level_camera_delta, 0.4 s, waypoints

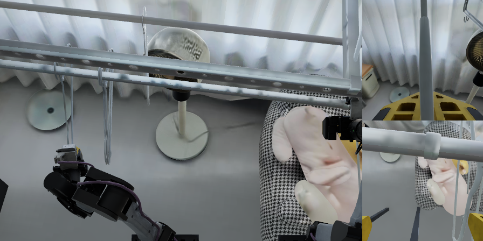R 458 1127 519, 1 88 48, 100 -1 0, 94. L -352 1355 545, -11 20 97, 99 1 11, 6. Camera 1445, 0 90 43, 100 0 0

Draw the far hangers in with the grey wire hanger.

R500500500 L502506497499502499494
